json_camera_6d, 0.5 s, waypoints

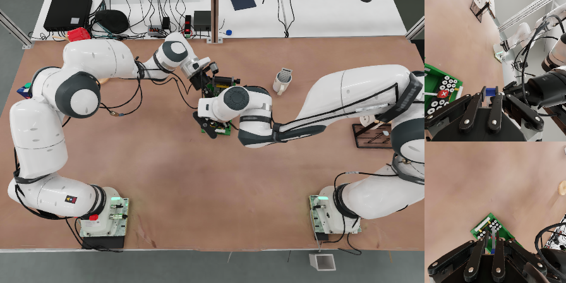R -1 -102 948, -21 5 98, -66 -75 -10, 23. L 26 -143 948, 55 83 13, -5 18 -98, 27. Camera 1054, -1 -35 -94
{"right": {"position": [-0.001, -0.102, 0.948], "rotation": [-0.723, 0.664, -0.190, -0.658, -0.746, -0.099], "gripper": 0.023}, "left": {"position": [0.026, -0.143, 0.948], "rotation": [0.835, -0.531, -0.140, -0.048, 0.183, -0.982], "gripper": 0.027}}

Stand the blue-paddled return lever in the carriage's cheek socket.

{"right": {"position": [-0.006, -0.102, 0.956], "rotation": [-0.726, 0.658, -0.198, -0.653, -0.751, -0.102], "gripper": 0.023}, "left": {"position": [0.026, -0.143, 0.949], "rotation": [0.836, -0.531, -0.140, -0.048, 0.183, -0.982], "gripper": 0.000}}
